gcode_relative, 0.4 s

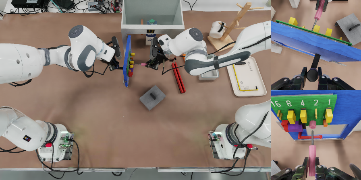R 401 -47 189, 5 54 -84, 100 -9 0, 15. L 380 139 211, 9 -36 -93, -97 -24 0, 23. Camera -89 21 1043, 35 1 -94, 0 -100 -1

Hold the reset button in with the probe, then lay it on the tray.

T1 G91 G1 X0.7 Y0.6 Z0.8 A0.0 B0.0 C0.0 S0.2
T2 G91 G1 X0.0 Y0.0 Z0.0 A0.0 B0.0 C0.0 S0.0
